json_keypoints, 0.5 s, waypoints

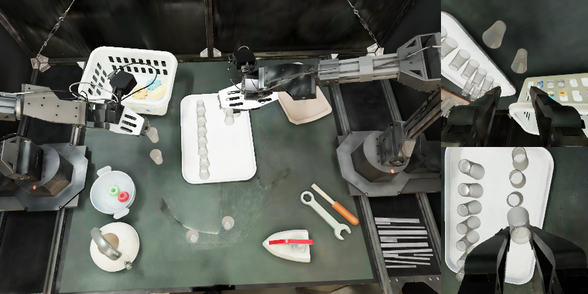R 141 -79 135, 30 17 -94, 20 -97 -12, 25. L 99 197 127, 34 -37 -87, 46 87 -18, 51. Camera -295 -3 842, 41 -2 -91, -5 -100 0
{"right": {"points": [104.2, -99.6, 247.8, 136.0, -56.6, 138.0, 145.1, -100.7, 132.7]}, "left": {"points": [58.5, 241.3, 230.5, 115.9, 228.0, 120.2, 82.9, 166.6, 133.2]}}

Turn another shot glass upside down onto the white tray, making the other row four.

{"right": {"points": [104.7, -69.7, 230.7, 128.9, -41.7, 114.8, 132.5, -81.4, 112.9]}, "left": {"points": [45.8, 229.7, 205.4, 108.1, 229.3, 96.8, 73.3, 166.7, 100.7]}}
